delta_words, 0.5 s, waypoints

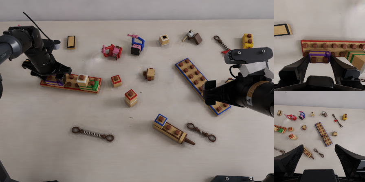R 223 449 251, -5 80 59, 100 0 9, 100. L -300 652 399, 1 100 0, 99 -1 -16, 63. Camera 698, 0 88 47, 100 0 0

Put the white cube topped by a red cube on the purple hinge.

R right 0 tipaway 0 L left 1 up 8 near 2 tipaway 0 open 17
